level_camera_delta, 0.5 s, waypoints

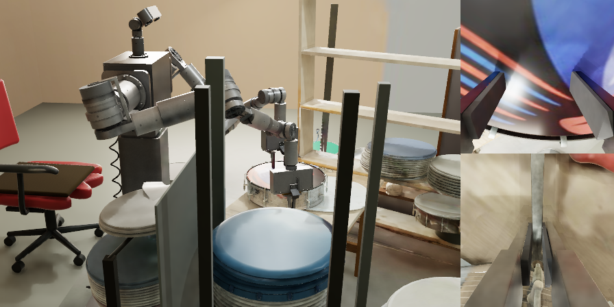R 228 827 1663, 4 100 -9, -97 2 -23, 7. L 206 764 1959, 2 100 -2, -92 1 -40, 49. Camera 861, 0 34 94, 100 0 0

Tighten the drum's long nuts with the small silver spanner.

R475501501500571500496 L500500500500500500501
